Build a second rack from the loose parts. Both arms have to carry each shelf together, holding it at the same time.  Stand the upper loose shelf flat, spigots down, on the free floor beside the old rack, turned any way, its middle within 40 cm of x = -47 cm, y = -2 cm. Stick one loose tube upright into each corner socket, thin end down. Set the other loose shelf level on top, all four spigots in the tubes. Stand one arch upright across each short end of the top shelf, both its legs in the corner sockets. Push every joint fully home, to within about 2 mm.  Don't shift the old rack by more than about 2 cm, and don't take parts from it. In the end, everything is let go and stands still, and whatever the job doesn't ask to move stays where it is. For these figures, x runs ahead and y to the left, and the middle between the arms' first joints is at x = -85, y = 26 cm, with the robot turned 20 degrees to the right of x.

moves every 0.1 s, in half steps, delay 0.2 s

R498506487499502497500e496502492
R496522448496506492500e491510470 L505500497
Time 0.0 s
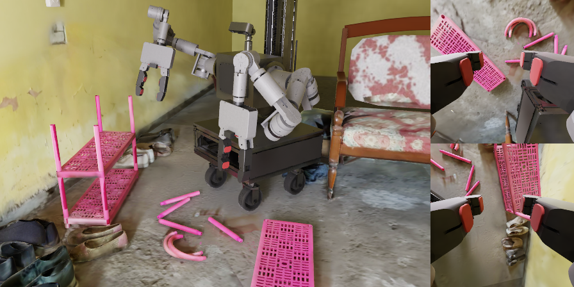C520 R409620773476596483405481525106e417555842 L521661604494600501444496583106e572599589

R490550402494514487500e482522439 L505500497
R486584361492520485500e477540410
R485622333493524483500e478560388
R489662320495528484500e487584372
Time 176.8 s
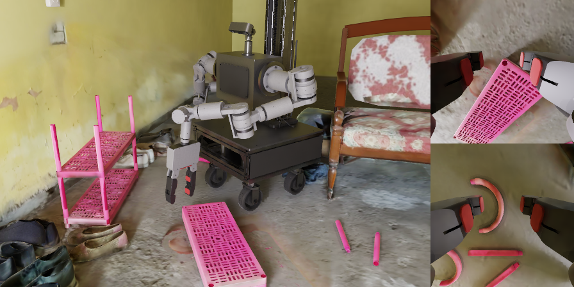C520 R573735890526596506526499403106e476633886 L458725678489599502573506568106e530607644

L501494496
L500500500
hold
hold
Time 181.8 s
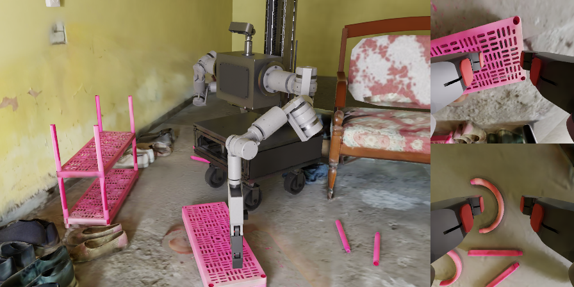C520 R573735890526596506526499403106e476633886 L525727556503600494494494400106e579587588

L547504479504524499500e532498492
L544504483504524499500e532498493
L541504484504522501500e532496493
L538504485504520501500e529496495
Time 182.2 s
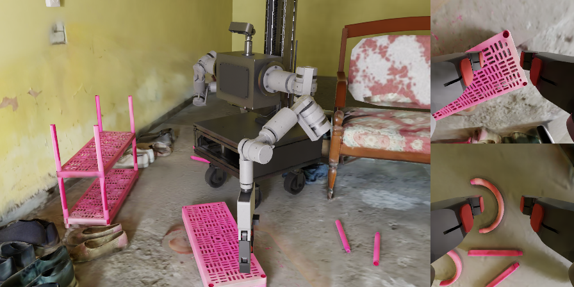C520 R573735890526596506526499403106e476633886 L535727552503600496475497403106e586587586

L538504487502520501500e527498496
L535506490502518501500e525498495
L530504491502516501500e522500497
L530504493502516501500e520500498
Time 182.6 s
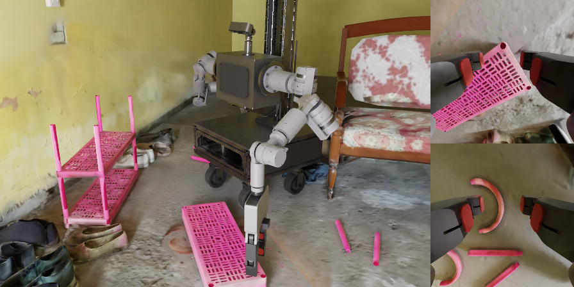C520 R573735890526596506526499403106e476633886 L543728549502600498461499408106e592586585

L525504495502514501500e518500497
L521504494502512501500e515500499
L518502495502510501500e513500498
L516502497502508501500e513500500
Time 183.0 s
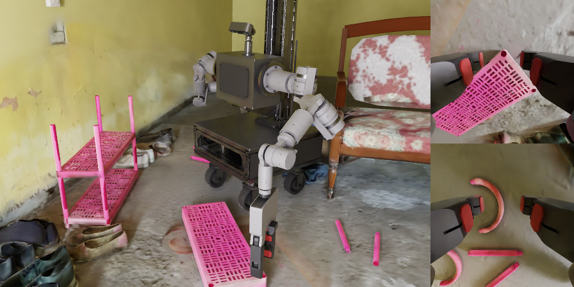C520 R573735890526596506526499403106e476633886 L549729548501600499451500413106e596586584

L513502498502506501500e511500499
L508502501e509500499
L504502499500502500500e506498500
Le504498499
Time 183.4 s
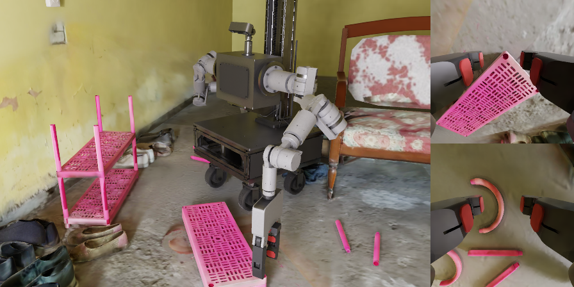C520 R573735890526596506526499403106e476633886 L552730548501600500446501416106e598586584

hold
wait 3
R489502509504502501500e494500498
R455512529510502508500e481502494
R409520561518504516500e464506486
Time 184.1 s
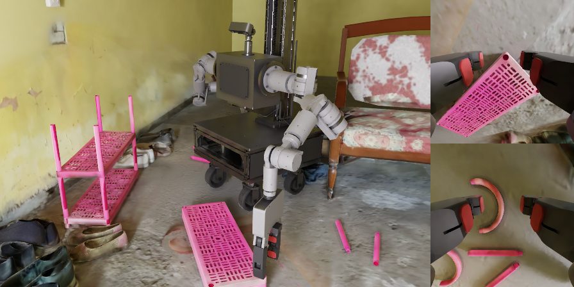C520 R572735890526596506526499404106e475634886 L552730547501600500445501416106e598586584

R366522589526506523500e447506481
R329512611532508530500e434502476
R298494621538510538500e426496474
R279468630541510543500e423490471
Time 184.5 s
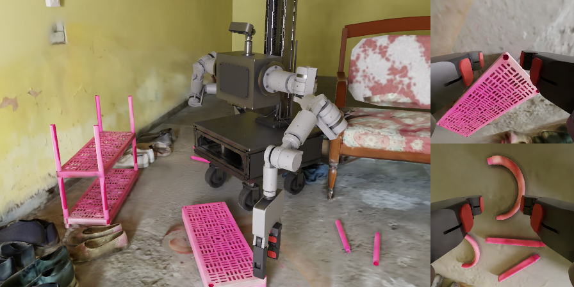C520 R550739904513597520522517404106e467634883 L552730547501600500445501416106e598586584

R273438630542508545500e419482470
R276410625541508547500e423474471
R292386609540508547500e429470473
R314370593538506546500e436466477
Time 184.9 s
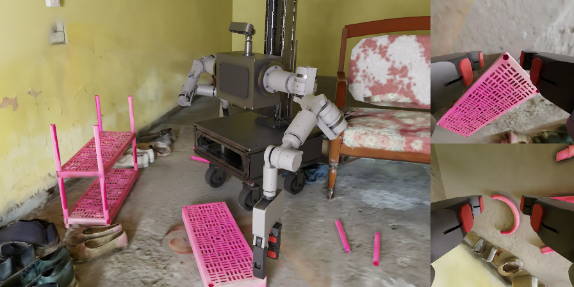C520 R505730931487587548505549413106e451632877 L552730547501600500445501416106e598586584

R345368576533506540500e447466483
R380378558527504534500e454468485
R414402537519502525500e470474490
R450442519512502514500e481484494
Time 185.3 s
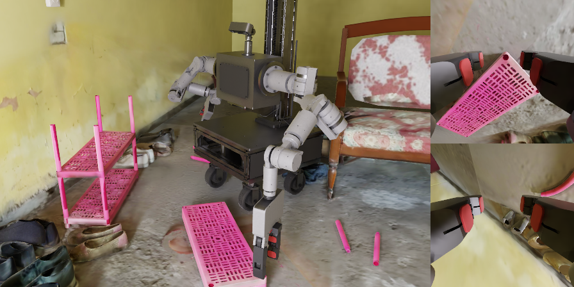C520 R468705949465564568483567428106e439626873 L552730547501600500445501416106e598586584

R481478506504502506500e490492497
R497496501
hold
hold
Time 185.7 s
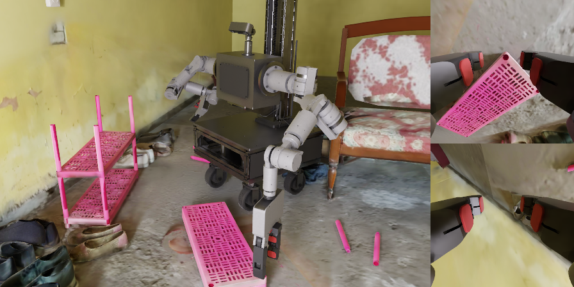C520 R460694953461556573476571433106e435622871 L552730547501600500445501416106e598586584

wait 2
R494504494498502506500e499500497
R476514477493512521500e492500491
R455530456487524540500e483496480
R438542431481536559500e476496471
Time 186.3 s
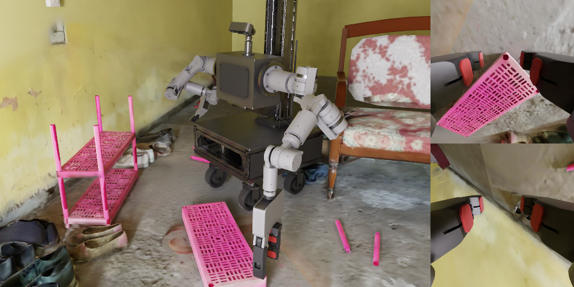C520 R459695952461555574472569433106e435622871 L552730547501600500445501416106e598586584

R427548407473546571500e470492463
R421550382466556579500e462484454
R420550358461564582500e458478448
R422548332454570582500e455470443
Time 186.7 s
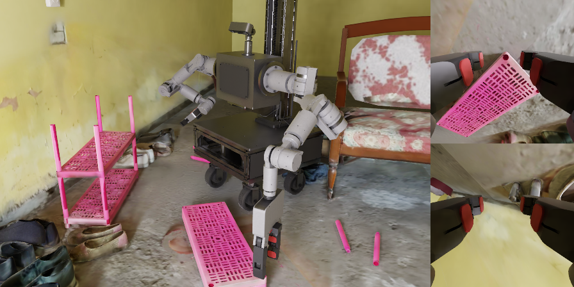C520 R446703936459549577429536439106e430621864 L552730547501600500445501416106e598586584

R425538309449572578500e456462441
R429524292447574571500e456454441
R435508285447570560500e459448445
R444492286448564550500e466446449
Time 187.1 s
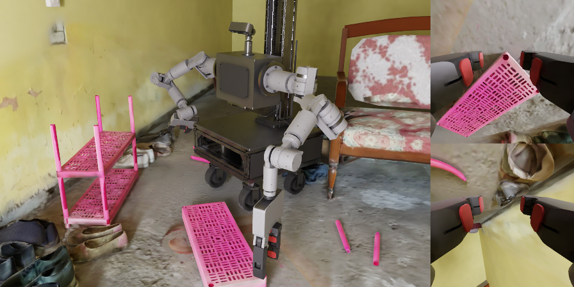C520 R430712900470555578406470484106e421615853 L552730547501600500445501416106e598586584

R454478300452554539500e473448455
R463468328459544529500e478452463
R475468372470532520500e486462472
R487478424482518511500e492476485
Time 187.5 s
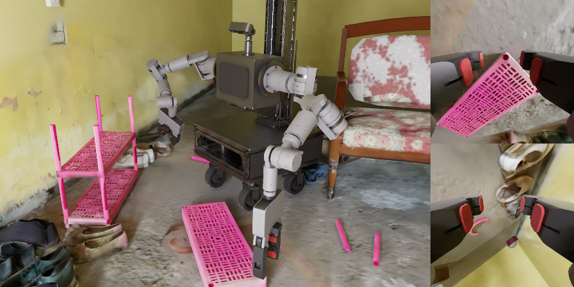C520 R419710858480573566426445539106e415605843 L552730547501600500445501416106e598586584

R495490469492506504500e497490495
R499498496
hold
hold
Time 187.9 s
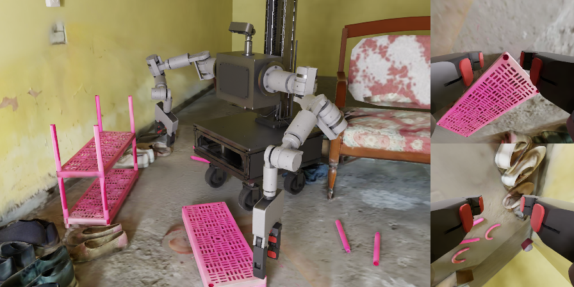C520 R416707844482579559436445554106e413600839 L552730547501600500445501416106e598586584

hold
R495506482497502501500e500502494
R483526429487508508500e499512472
R472552360473516519500e500526443
R468570290458524524500e505540415
R478574232450532526500e516550392
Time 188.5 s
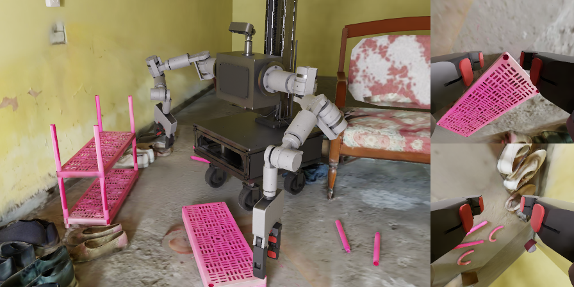C520 R414710835481581555441446560106e413602835 L552730547501600500445501416106e598586584

R498568190442542523500e531556373
R527558166437548517500e548558364
R527530302462528507500e532532420
R546520307464532501500e542530421
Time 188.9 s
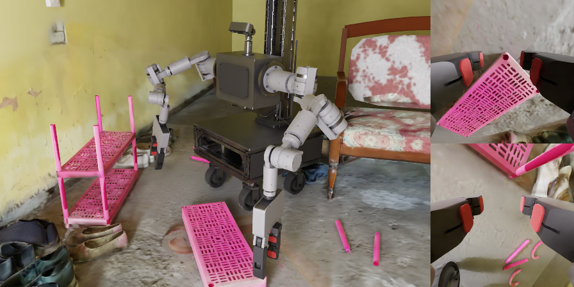C520 R411725777477593527470466589106e417612813 L552730547501600500445501416106e598586584

R575520238453552497500e573540387
R616516201446560491500e598542372
R634504243454558485500e605530385
R641502294464554480500e605520404
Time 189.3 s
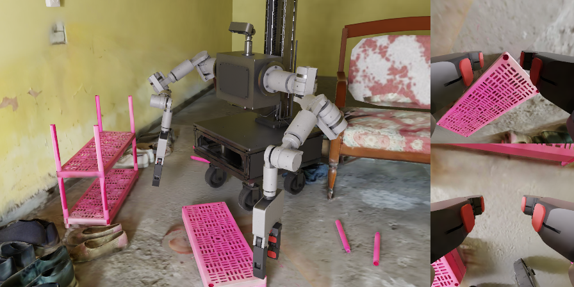C520 R423729726481598502502498600106e430619792 L552730547501600500445501416106e598586584

R642498336474546477500e599510421
R626496379482538479500e586502437
R601496417489528484500e565498456
R563498455495516490500e540496475
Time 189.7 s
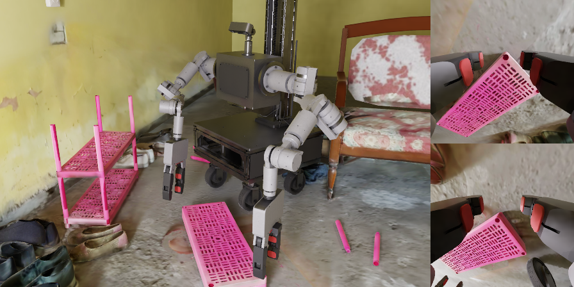C520 R451730686492598484540518590106e449623773 L552730547501600500445501416106e598586584

R526500483497506497500e515500492
R503500497
hold
hold
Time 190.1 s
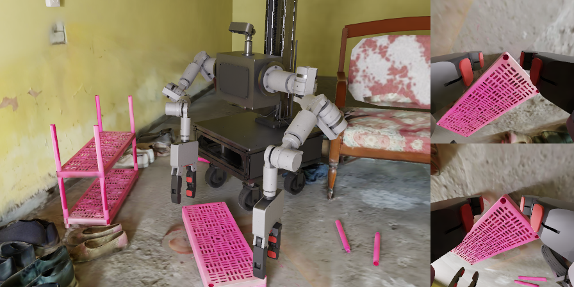C520 R462729678496598480551519584106e457623768 L552730547501600500445501416106e598586584

hold
R501512496 L501510496
R502522492 L501522492
R501524490498500499500 L501526490
R504522489 L501524492
